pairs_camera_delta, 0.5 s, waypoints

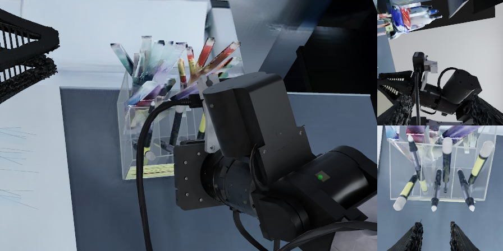R 5 43 684, -37 -7 92, 93 -8 37, 26. L -129 -63 525, 93 -12 34, 28 -34 -89, 52. Camera 717, 26 -49 -83

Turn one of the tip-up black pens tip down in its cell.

R: position x=+0 y=+0 z=+0 rotation rx=+0.0 ry=+0.1 rz=+0.1 grip=-1 | L: position x=-1 y=-1 z=-3 rotation rx=+1.0 ry=+1.9 rz=+0.6 grip=-1
